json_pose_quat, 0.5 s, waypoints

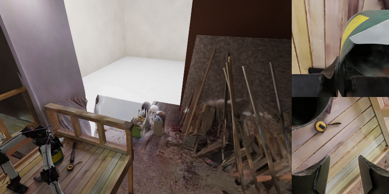R 279 -45 340, 61 24 -76, 74 -52 43, 55. L 287 199 264, 40 4 -91, 8 -100 -1, 6. Camera -380 -1108 1363, 84 30 -45, 34 -94 0
{"right": {"position": [0.279, -0.045, 0.340], "rotation": [0.061, 0.801, 0.486, 0.344], "gripper": 0.055}, "left": {"position": [0.287, 0.199, 0.264], "rotation": [0.013, -0.978, -0.040, -0.206], "gripper": 0.006}}

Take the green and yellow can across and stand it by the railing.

{"right": {"position": [0.286, -0.067, 0.365], "rotation": [0.041, 0.853, 0.345, 0.390]}, "left": {"position": [0.312, 0.128, 0.282], "rotation": [0.004, -0.971, -0.059, -0.230], "gripper": 0.000}}
